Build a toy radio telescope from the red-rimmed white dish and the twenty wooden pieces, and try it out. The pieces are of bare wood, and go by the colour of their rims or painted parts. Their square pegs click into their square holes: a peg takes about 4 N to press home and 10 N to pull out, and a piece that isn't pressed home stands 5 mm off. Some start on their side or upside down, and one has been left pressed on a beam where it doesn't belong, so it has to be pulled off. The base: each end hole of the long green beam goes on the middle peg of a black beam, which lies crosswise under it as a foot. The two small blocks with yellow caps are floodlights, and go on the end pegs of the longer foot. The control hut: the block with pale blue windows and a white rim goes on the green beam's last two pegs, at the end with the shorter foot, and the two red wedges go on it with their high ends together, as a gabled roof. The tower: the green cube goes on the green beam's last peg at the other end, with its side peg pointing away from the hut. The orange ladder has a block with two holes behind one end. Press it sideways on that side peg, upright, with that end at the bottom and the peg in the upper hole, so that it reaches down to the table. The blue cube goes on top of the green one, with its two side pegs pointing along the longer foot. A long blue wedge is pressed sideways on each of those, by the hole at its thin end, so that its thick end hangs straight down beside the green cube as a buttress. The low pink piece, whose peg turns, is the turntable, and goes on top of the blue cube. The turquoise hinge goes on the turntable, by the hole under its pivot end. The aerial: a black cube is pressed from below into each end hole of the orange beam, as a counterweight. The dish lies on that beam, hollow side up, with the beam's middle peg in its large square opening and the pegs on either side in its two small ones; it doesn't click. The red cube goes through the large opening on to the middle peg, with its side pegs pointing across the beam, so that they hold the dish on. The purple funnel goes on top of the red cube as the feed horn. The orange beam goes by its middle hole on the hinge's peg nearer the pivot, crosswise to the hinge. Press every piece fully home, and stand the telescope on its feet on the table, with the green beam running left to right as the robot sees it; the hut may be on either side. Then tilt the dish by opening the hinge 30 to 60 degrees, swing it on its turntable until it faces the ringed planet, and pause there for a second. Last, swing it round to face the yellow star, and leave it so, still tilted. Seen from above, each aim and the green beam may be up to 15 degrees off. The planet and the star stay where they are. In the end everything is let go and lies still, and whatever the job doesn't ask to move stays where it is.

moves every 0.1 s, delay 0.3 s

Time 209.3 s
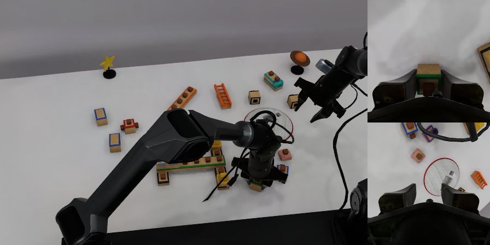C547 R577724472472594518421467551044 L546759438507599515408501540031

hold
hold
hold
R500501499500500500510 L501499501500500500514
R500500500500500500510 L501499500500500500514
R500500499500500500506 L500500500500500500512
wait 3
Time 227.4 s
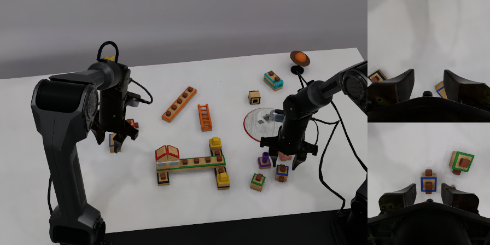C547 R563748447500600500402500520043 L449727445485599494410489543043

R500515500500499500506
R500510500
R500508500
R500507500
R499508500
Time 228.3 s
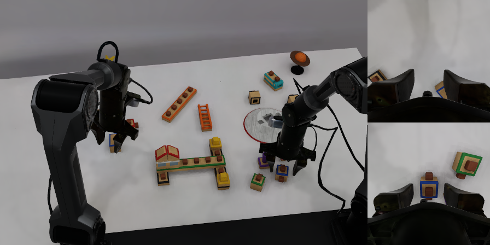C547 R564754447500600500402500519053 L449727445485599494410489543043

R499502500
hold
hold
hold
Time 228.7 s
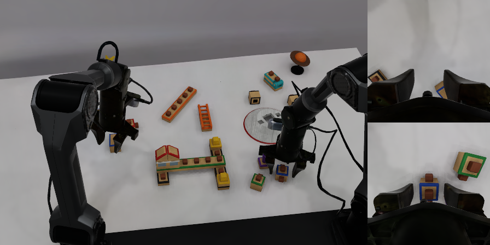C547 R564756447500600500402500519053 L449727445485599494410489543043

R500500500500500500460
R500500500500500500460
R500500500500500500460
R500500500500500500470
R500500500500500500470
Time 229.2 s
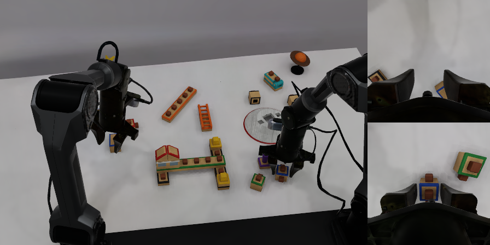C547 R564756447500600500402500519031 L449727445485599494410489543043

R500500500500500500470
R499486499500499500490
R498472499500497500490
R495472498501489500490
R492478497500482499490
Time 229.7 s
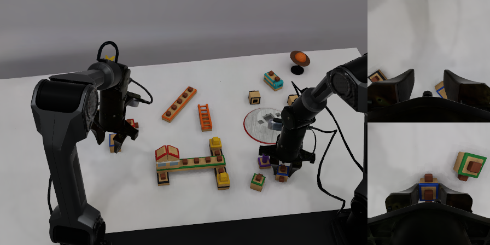C547 R563756447499600501402499519031 L449727445485599494410489543043

R489486497501476499490
R488488497501473499490
R488488497501473500490
R488488498501473500490
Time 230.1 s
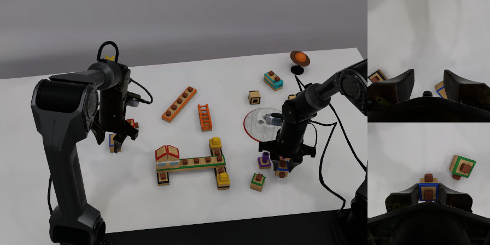C547 R562749445499600500400499506031 L449727445485599494410489543043

R488488498501473500490
R487488498501473500490
R487487497501473500490
R486487497501474500490
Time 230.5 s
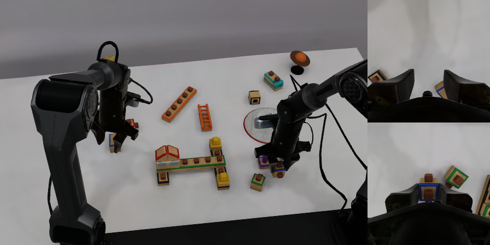C547 R559747444499600500403500477031 L449727445485599494410489543043

R486487497501474500490
R487488497501474500490
R487487498501474500490
R487487497501474500490
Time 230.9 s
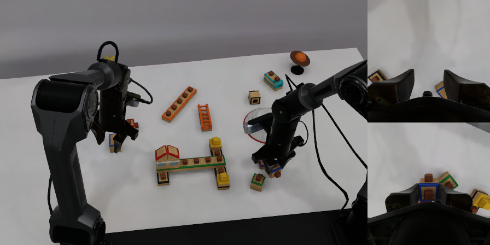C547 R555745442500600500413500450031 L449727445485599494410489543043

R487487497501474501490
R487487497501474501490
R487487497501474500490
R486487497500474500490
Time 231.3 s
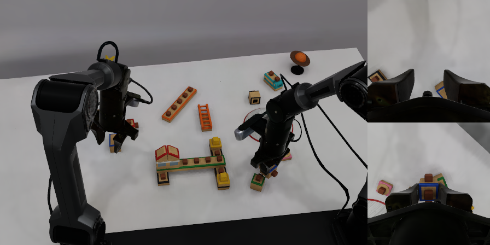C547 R552743441500600500430500428031 L449727445485599494410489543043

R490489499500482500490
R493495500501488501490
R496500500501493501490
R496503500501495501490
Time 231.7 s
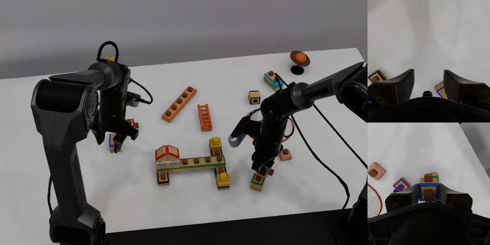C547 R548741439500600500452500412031 L449727445485599494410489543043

R497505499500495500490
R497508499500496500490
R497507499500496500490
R498504500
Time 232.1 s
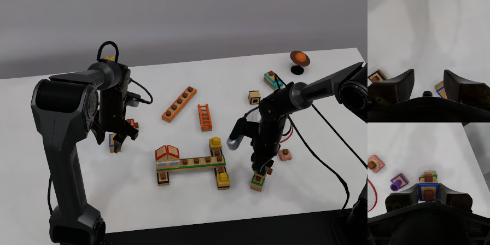C547 R548742439500600500457500410031 L449727445485599494410489543043

hold
hold
hold
R499502499
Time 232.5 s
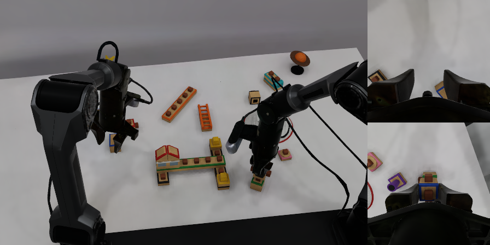C547 R547743439500600500460500408031 L449727445485599494410489543043

R498504498
R498504498
R499503499
hold
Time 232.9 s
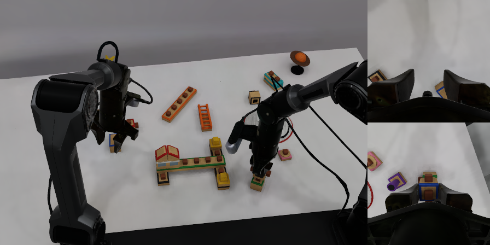C547 R547744439500600500460500408031 L449727445485599494410489543043

R499501500
R499502500
R500502500
R500502499
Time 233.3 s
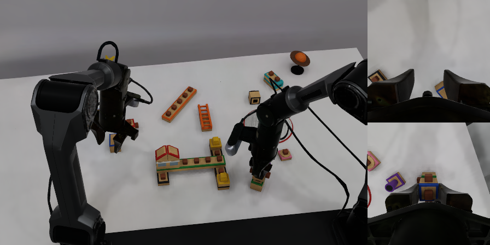C547 R547745439500600500461500408031 L449727445485599494410489543043

R501502499
R501503498
R502503497
R502502498
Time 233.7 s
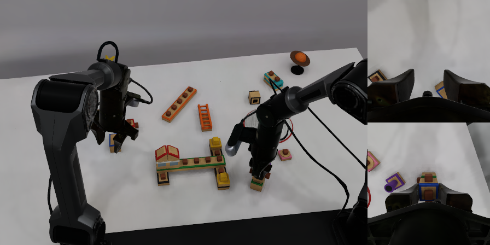C547 R547745439500600500460500408031 L449727445485599494410489543043

hold
hold
hold
R498502501
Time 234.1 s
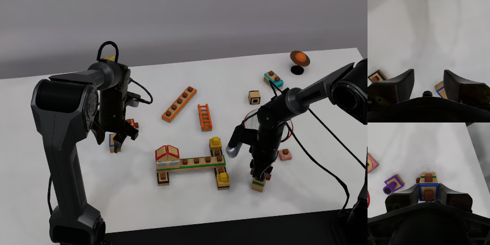C547 R548746438500600500460500408031 L449727445485599494410489543043

R497505502
R500510500498499499490
R503514497497499497490
R505515495497498497490
R506514493497497496490
R506514494497500496490
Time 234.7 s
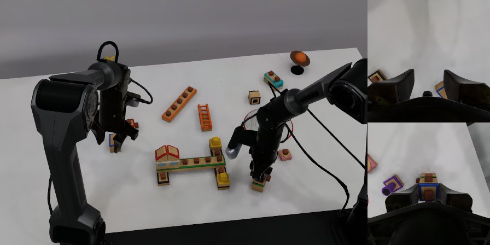C547 R548748438500600499461499408031 L449727445485599494410489543043

R506513494496504497490
R503509497498502498490
R500505500499500499490
R498501501500500500490
R497496503501500501490
R497497503
R497498503
R498498502
R498498503
R497498502
R497498502
R497498502
R498498502
R498498502
R499498501
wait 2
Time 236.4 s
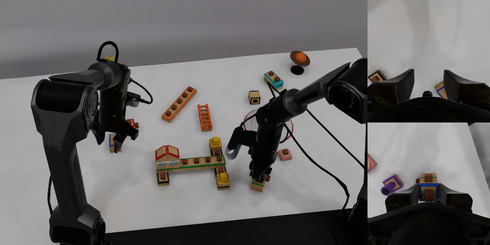C547 R547748439500600499461499408031 L449727445485599494410489543043

hold
R499487504501500500490 L499505507502496499511
R499474508503500500490 L498510515504492498511
R496477522508500502490 L498514524507488497506
R495486533513500503490 L499516531509485495500
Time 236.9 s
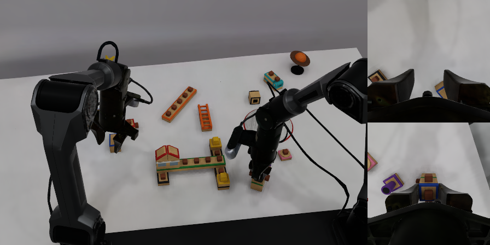C547 R547747439499600500461500408031 L449727445485599494410490543048

R496496536514500502490 L500514531510485495500
R492497542516500504490 L500514532510485495500
R489497545517500506490 L500514533510484495500
R489499541515499506490 L500513531509485495500
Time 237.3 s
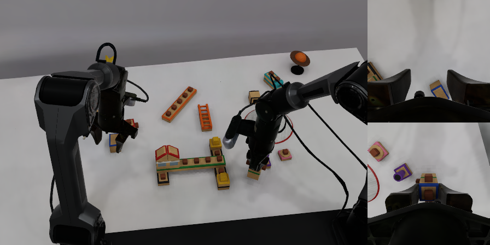C547 R544741446496599510461508408031 L448733451488599496405490531053

R487497542515498507490 L499514532510485494500
R485496543516498508490 L499514533510484494500
R486495539514498507490 L500512531509485495500
R483493538514497509490 L499513532510484495500
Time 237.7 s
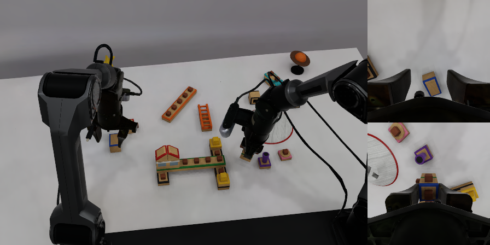C547 R541740459490596526461520410031 L447738459492600502402492516053

R480491538515495510490 L499514534511484494500
R482492533513496509490 L499512531510486495500
R479490532513494510490 L500515527508488495500
R475488533513493512490 L500519524507490496500
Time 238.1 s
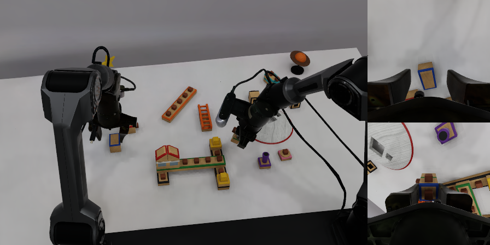C547 R535738470480590540461530413031 L447744467495599509400495500053

R479490526511494510490 L501515519506492497500
R476487524511492512490 L501507514505495498500
R472485524512490513490 L500500511504497499500
R467483522511487516490 L500496510504498499500
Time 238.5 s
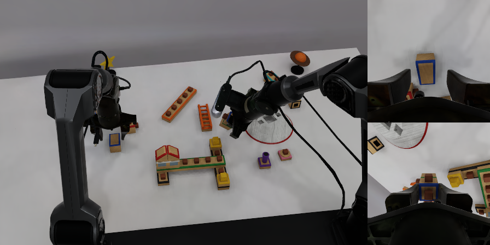C547 R528735480468581549461536415031 L446751472498599513401499489053

R465481519510485518490 L500496509504498499500
R465482510507483518490 L500497508503499499500
R465484504506482518490 L500497508503499499500
R467485497503482517490 L500497507503499499500
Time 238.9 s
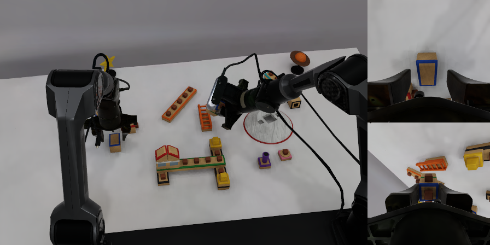C547 R519731487451569554465541416031 L446751473498599514401500487053

R469487492502481516490 L501498504
R474488486499480516490 L501499502
R477490482497479515490
R481492477495479513490
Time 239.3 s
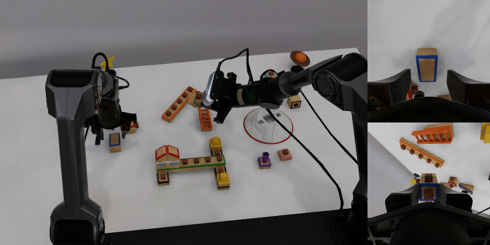C547 R509726488430555545474539412031 L446751475498599517401500487053

R485494474494479512490
R490496480495484508490
R495498481495486507490
R497499482495488505490
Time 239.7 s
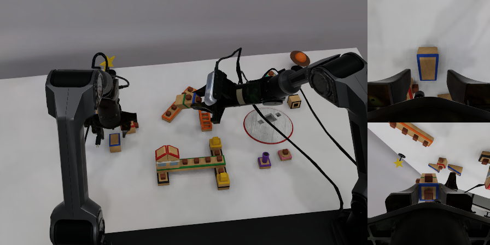C547 R502723482415545526488533406031 L446751475498599517401501487053

R498499482494488505490
R499499485495490504490
R500499487495491504490
R501500488496492503490
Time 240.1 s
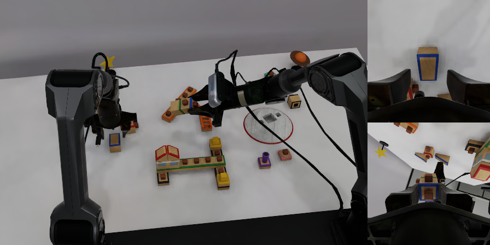C547 R500723476409541512499528404031 L446751475498599517401501487053

R502500488496493503490
R502500488496493502490
R502500490496494502490
R502501493497495502490
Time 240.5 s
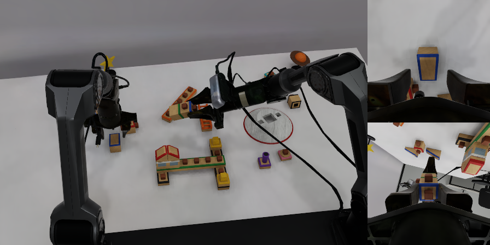C547 R500722473408538504506524403031 L446751475498599517401501487053

R502501496498497501490
R502501498
hold
hold
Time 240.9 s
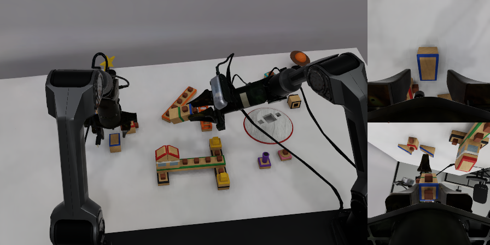C547 R500722471407537498510522403031 L446751475498599517401501487053

hold
hold
hold
hold
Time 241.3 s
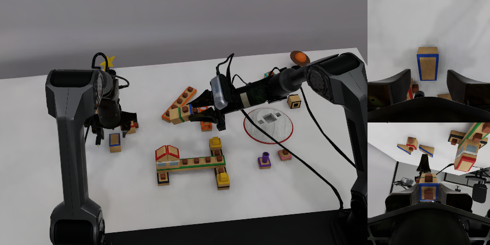C547 R500722471407537498511522403031 L446751475498599517401501487053

hold
hold
hold
L500507501
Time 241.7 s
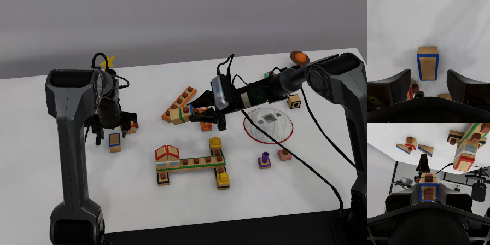C547 R500722470407537497511521403031 L446751475498599517401501487053

L500512502
L500516502
L499515500
L499513500
L499512500
L499513500
